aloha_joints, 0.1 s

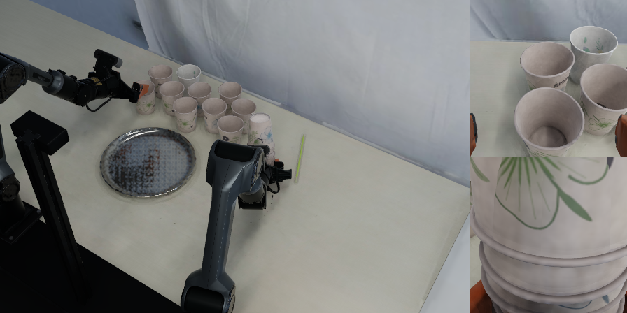R joints 7 126 -51 -12 -47 -2, 478 -145 29, 83 35 -43, 43 -90 10, 70. L joints -4 104 -47 -4 -23 4, 463 275 135, 88 -2 -47, -2 -100 1, 96. Camera -496 -666 1215, 59 36 -72, 53 -85 0
[-0.074, 1.809, -0.814, -0.062, -0.406, 0.070, 0.96, 0.117, 2.202, -0.885, -0.216, -0.818, -0.028, 0.70]

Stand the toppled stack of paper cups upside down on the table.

[-0.074, 1.809, -0.814, -0.062, -0.406, 0.070, 0.96, 0.145, 2.273, -0.888, -0.115, -0.950, -0.015, 0.65]
